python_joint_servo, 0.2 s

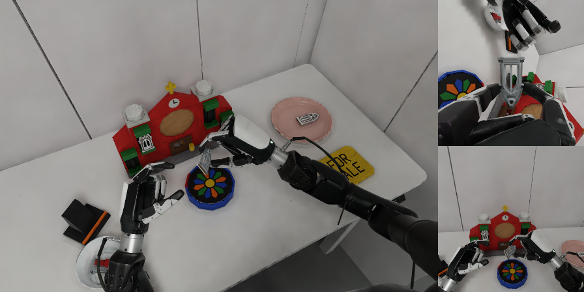R joints -21 -25 32 2 -28 -13 -11, 481 -28 181, 24 83 -50, 53 32 79, 30, tips -8 124 177, -6 176 177, -9 118 108, -35 125 113, -59 129 105. L joints -10 3 7 7 -24 -5 -42, 430 72 229, -26 -87 41, 90 -7 43, 46, tips 9 115 182, 9 184 180, 12 122 112, 39 125 116, 64 129 106. Camera 92 140 789, 53 -28 -80, -46 -89 0
right.servo_j([-0.360, -0.436, 0.566, 0.027, -0.482, -0.234, -0.192])
right.gripper.move(0.030)
right.move_thumb(-0.008, 0.124, 0.177)
right.move_index(-0.006, 0.176, 0.177)
right.move_middle(-0.009, 0.118, 0.108)
right.move_ring(-0.035, 0.125, 0.113)
right.move_little(-0.059, 0.129, 0.105)
left.servo_j([-0.175, 0.044, 0.124, 0.118, -0.419, -0.092, -0.734])
left.gripper.move(0.046)
left.move_thumb(0.009, 0.115, 0.182)
left.move_index(0.009, 0.184, 0.180)
left.move_middle(0.012, 0.122, 0.112)
left.move_ring(0.039, 0.125, 0.116)
left.move_little(0.064, 0.129, 0.106)

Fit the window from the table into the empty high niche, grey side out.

right.servo_j([-0.406, -0.489, 0.587, 0.058, -0.600, -0.265, -0.204])
right.gripper.move(0.014)
right.move_thumb(-0.008, 0.123, 0.177)
left.gripper.move(0.053)
left.move_thumb(0.009, 0.116, 0.182)
left.move_index(0.009, 0.183, 0.180)
